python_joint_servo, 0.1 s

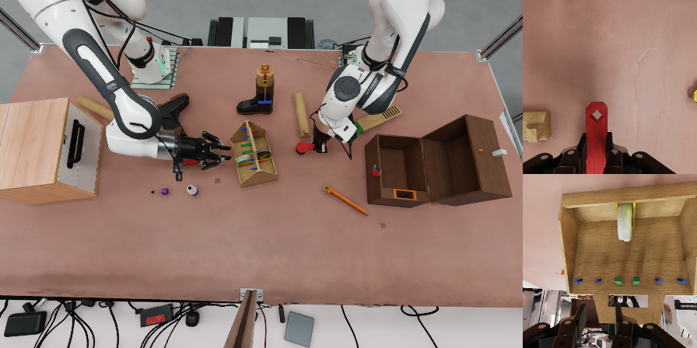R joints -3 26 30 -117 76 132 46, 507 -94 196, -9 88 -46, -99 -11 -2, 35. L joints -37 12 4 -135 -3 147 -127, 425 244 97, -1 0 -100, 99 10 -1, 22. Camera 836 32 936, -32 -1 -95, -2 100 0
right.servo_j([-0.048, 0.450, 0.523, -2.047, 1.318, 2.308, 0.807])
right.gripper.move(0.035)
left.servo_j([-0.639, 0.212, 0.063, -2.360, -0.050, 2.562, -2.216])
left.gripper.move(0.022)

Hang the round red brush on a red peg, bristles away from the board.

right.servo_j([-0.112, 0.212, 0.573, -2.204, 1.557, 2.284, 0.754])
right.gripper.move(0.074)
left.servo_j([-0.596, 0.171, 0.009, -2.225, -0.236, 2.422, -2.010])
left.gripper.move(0.000)
